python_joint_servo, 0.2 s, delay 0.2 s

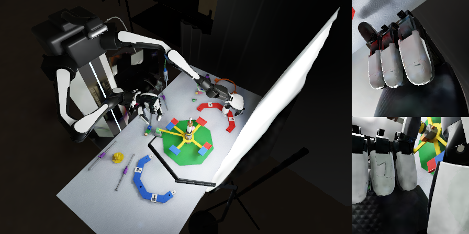R joints -31 -91 33 -119 -80 -49, 380 0 227, 75 -41 -52, -53 -84 -10, 35, tips 39 98 68, 40 39 74, 23 74 8, 39 72 -5, 53 72 -17. L joints 35 -91 139 -127 -21 154, 610 437 21, 35 -35 -87, 71 70 1, 50, tips 29 -110 74, 30 -34 77, 20 -74 9, 32 -73 -5, 47 -73 -20. Camera 792 -290 1024, -36 40 -84, 74 67 0
right.servo_j([-0.542, -1.587, 0.575, -2.078, -1.401, -0.856])
right.gripper.move(0.035)
right.move_thumb(0.039, 0.098, 0.068)
right.move_index(0.040, 0.039, 0.074)
right.move_middle(0.023, 0.074, 0.008)
right.move_ring(0.039, 0.072, -0.005)
right.move_little(0.053, 0.072, -0.017)
left.servo_j([0.605, -1.583, 2.420, -2.210, -0.375, 2.690])
left.gripper.move(0.050)
left.move_thumb(0.029, -0.110, 0.074)
left.move_index(0.030, -0.034, 0.077)
left.move_middle(0.020, -0.074, 0.009)
left.move_ring(0.032, -0.073, -0.005)
left.move_little(0.047, -0.073, -0.020)

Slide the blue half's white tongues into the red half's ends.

right.gripper.move(0.040)
right.move_thumb(0.039, 0.097, 0.068)
right.move_index(0.040, 0.039, 0.073)
left.servo_j([0.622, -1.623, 2.481, -2.239, -0.351, 2.706])
left.gripper.move(0.045)
left.move_thumb(0.028, -0.111, 0.074)
left.move_index(0.030, -0.033, 0.077)
